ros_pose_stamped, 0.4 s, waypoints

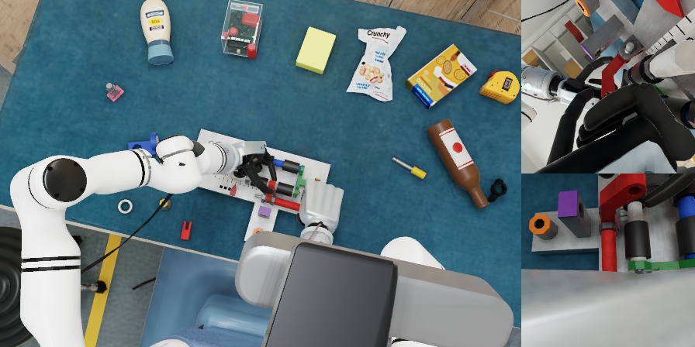R 345 -61 41, -4 50 -86, 99 -10 -11, 25, tips -30 82 134, -35 121 133, -30 80 72, -46 83 67, -64 89 60. L 377 15 88, -38 -88 -28, 67 -5 -74, 37, tips 35 74 135, 39 127 134, 32 81 71, 49 85 65, 65 90 57. Camera 194 1 1125, 19 4 -98, 20 -98 0
right_pose: {position: {x: 0.3453, y: -0.0611, z: 0.0413}, orientation: {x: -0.724, y: -0.638, z: -0.156, w: 0.210}}
right_gripper: {position: 0.0247}
right_thumb: {thumb_x: -0.0305, thumb_y: 0.0816, thumb_z: 0.1340}
right_index: {index_x: -0.0350, index_y: 0.1207, index_z: 0.1333}
right_middle: {middle_x: -0.0295, middle_y: 0.0800, middle_z: 0.0722}
right_ring: {ring_x: -0.0464, ring_y: 0.0834, ring_z: 0.0665}
right_little: {little_x: -0.0637, little_y: 0.0889, little_z: 0.0600}
left_pose: {position: {x: 0.3765, y: 0.0148, z: 0.0875}, orientation: {x: 0.413, y: 0.684, z: -0.596, w: 0.085}}
left_gripper: {position: 0.0373}
left_thumb: {thumb_x: 0.0346, thumb_y: 0.0744, thumb_z: 0.1353}
left_index: {index_x: 0.0392, index_y: 0.1275, index_z: 0.1337}
left_middle: {middle_x: 0.0320, middle_y: 0.0805, middle_z: 0.0713}
left_ring: {ring_x: 0.0492, ring_y: 0.0854, ring_z: 0.0653}
left_little: {little_x: 0.0654, little_y: 0.0900, little_z: 0.0573}

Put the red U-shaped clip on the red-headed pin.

right_pose: {position: {x: 0.3560, y: -0.0962, z: 0.1637}, orientation: {x: -0.716, y: -0.644, z: -0.170, w: 0.208}}
right_gripper: {position: 0.0301}
right_thumb: {thumb_x: -0.0304, thumb_y: 0.0824, thumb_z: 0.1336}
left_pose: {position: {x: 0.3766, y: 0.0147, z: 0.0876}, orientation: {x: 0.413, y: 0.684, z: -0.595, w: 0.085}}
left_gripper: {position: 0.0427}
left_thumb: {thumb_x: 0.0345, thumb_y: 0.0751, thumb_z: 0.1351}
left_ring: {ring_x: 0.0491, ring_y: 0.0854, ring_z: 0.0652}
